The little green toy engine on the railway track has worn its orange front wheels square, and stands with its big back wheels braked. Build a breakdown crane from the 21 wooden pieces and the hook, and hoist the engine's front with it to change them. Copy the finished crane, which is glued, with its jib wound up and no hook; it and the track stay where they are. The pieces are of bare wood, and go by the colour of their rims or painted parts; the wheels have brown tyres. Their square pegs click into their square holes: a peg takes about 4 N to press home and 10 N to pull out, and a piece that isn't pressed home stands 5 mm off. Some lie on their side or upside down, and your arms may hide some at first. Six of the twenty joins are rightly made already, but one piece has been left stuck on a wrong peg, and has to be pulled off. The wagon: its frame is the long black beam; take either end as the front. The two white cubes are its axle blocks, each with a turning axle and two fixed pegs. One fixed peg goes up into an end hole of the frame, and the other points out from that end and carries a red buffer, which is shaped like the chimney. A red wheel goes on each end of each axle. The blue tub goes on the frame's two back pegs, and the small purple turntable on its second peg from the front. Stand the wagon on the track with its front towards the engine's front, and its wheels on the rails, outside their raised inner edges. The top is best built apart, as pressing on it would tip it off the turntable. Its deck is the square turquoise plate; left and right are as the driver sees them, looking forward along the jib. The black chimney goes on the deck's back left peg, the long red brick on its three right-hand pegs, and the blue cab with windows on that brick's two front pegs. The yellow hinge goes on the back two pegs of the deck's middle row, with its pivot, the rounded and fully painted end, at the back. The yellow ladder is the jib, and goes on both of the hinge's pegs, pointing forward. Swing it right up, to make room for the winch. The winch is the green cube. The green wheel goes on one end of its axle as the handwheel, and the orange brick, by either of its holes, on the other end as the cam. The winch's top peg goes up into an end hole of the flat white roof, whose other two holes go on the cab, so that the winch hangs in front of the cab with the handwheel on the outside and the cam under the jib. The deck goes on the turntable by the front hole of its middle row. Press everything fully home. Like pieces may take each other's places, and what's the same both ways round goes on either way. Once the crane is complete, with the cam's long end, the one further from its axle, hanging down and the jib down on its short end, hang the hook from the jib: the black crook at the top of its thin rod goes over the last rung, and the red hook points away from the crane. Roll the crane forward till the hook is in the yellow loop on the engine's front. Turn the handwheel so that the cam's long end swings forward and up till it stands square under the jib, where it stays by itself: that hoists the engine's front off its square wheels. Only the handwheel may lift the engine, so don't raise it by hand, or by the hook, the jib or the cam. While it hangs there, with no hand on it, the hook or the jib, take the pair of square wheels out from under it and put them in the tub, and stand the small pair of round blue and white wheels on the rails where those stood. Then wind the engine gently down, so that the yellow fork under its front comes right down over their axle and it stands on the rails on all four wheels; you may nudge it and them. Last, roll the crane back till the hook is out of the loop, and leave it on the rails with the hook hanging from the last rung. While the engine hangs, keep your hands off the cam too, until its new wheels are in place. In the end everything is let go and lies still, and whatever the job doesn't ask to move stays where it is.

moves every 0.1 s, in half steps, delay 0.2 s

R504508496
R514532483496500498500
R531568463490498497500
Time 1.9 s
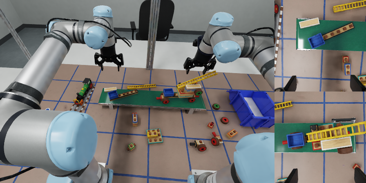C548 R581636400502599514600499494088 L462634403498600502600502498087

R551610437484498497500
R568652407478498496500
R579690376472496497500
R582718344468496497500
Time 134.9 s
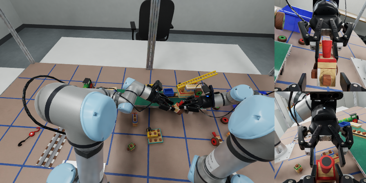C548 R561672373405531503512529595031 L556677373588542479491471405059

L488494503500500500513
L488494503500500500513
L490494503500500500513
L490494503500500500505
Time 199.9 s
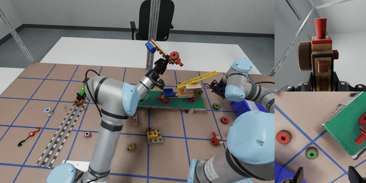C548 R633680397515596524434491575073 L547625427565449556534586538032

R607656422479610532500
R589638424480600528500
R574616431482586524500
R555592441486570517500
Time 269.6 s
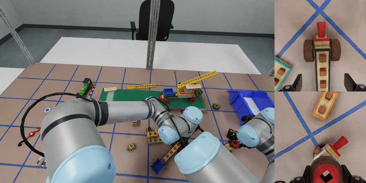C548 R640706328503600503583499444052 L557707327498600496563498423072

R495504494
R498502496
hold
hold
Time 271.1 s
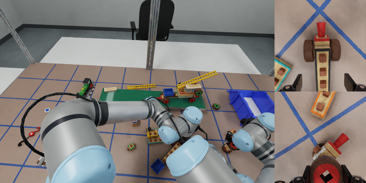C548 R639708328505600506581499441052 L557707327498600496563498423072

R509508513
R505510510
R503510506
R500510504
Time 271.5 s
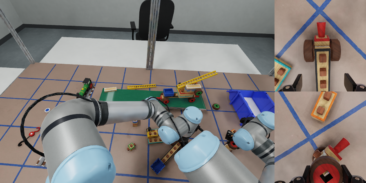C548 R640710329505600505582499442052 L557707327498600496563498423072

R500508502
R500508502
R500504502
R498504502
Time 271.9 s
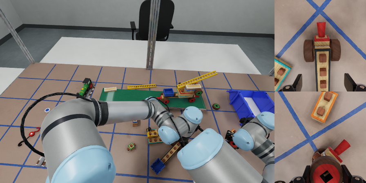C548 R641711330505600505582499443052 L557707327498600496563498423072

R498502502
R496502502
R496502500
R496502498
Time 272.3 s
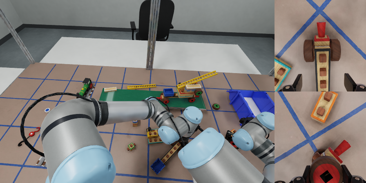C548 R641711330505600506582499443052 L557707327498600496563498423072

R496502498
R498502498
hold
R500504500
hold
R500504502
R498504502
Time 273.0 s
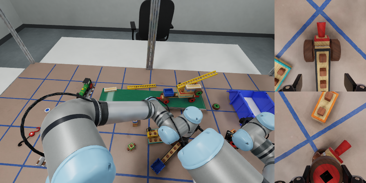C548 R641711330505600506582499443052 L557707327498600496563498423072

R498502502
R496502500
R496500498
R496502498
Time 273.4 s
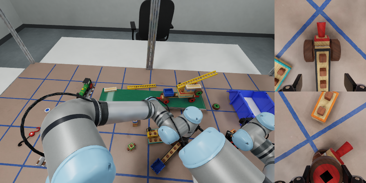C548 R641712330505600506582499443052 L557707327498600496563498423072

R500502500
hold
hold
hold
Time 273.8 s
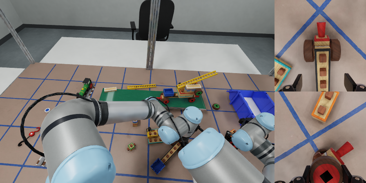C548 R640712330505600506582499443052 L557707327498600496563498423072

hold
hold
R500502500
R500504500
R500506500
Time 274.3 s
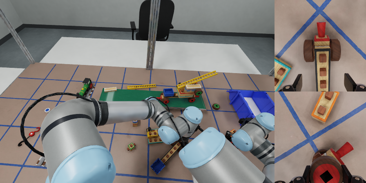C548 R640712330505600506582499443052 L557707327498600496563498423072

R500506500
R500506500
R500506500
R500506500
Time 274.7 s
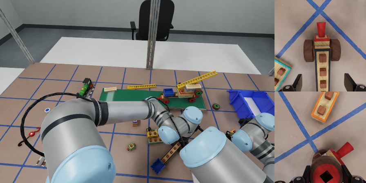C548 R641713330505600506582499443052 L557707327498600496563498423072

R500506500
R498506500
R498506498
R498504498
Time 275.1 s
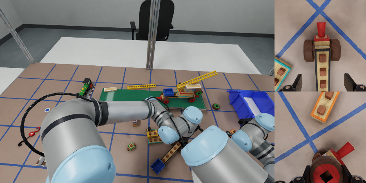C548 R641713330505600506582499443052 L557707327498600496563498423072

hold
R498504500
hold
hold
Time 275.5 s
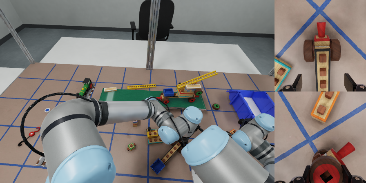C548 R641714330505600506582499443052 L557707327498600496563498423072

R498502498
R496502498
R496502498
R496502498
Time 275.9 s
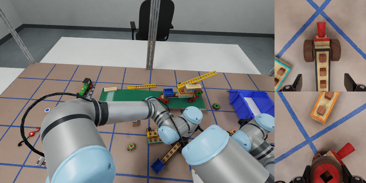C548 R641714330505600506582499443052 L557707327498600496563498423072

R496502498
R496502498
R496502498
R496502498
R496502498
R496502498
R496502498
R498502498500500500516
R500500500500500500516
R500500500500500500516
R500500500500500500516
R500498500500500500516
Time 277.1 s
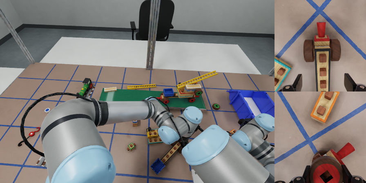C548 R641714330506600506582499443052 L557707327498600496563498423072

R500494500
R500482498
R500472498
R500470498
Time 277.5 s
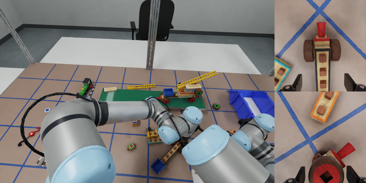C548 R641714330505600506582499443068 L557707327498600496563498423072

R500464498
R498458498
R498462498
R498458498500500500505
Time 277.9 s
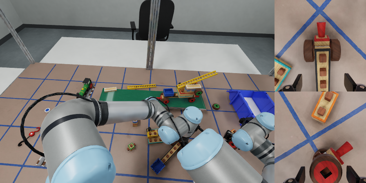C548 R641710330505600506582499443068 L557707327498600496563498423072

R498458496500500500505
R498460496500500500505
R500470498500500500505
R500480498
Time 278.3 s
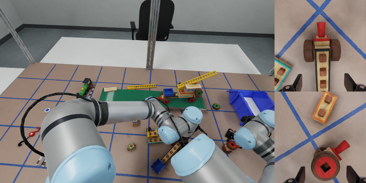C548 R640706329505600506582499443069 L557707327498600496563498423072

R500488500
R502492500
R502496500
hold
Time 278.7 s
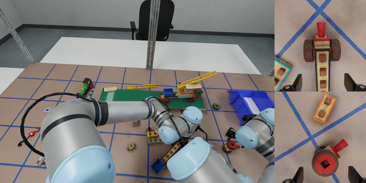C548 R640703329505600506582499443073 L557707327498600496563498423072

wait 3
L492502499498494498500
L471508495490480497500
L441516487477456494500
L408522478463428489500
L382524462449400487500
